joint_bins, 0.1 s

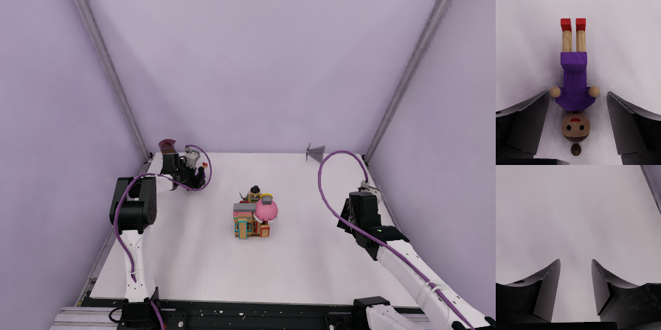R joints 7 56 36 -22 24 20, 284 -329 134, 72 -31 -62, -39 -92 0, 42. L joints 2 127 83 7 25 17, 566 272 29, 74 -40 -54, -47 -88 1, 77. Camera -126 16 825, 70 2 -71, 2 -100 -1

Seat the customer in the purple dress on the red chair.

128 128 129 126 126 128 126 128 128 128 128 128 128 231
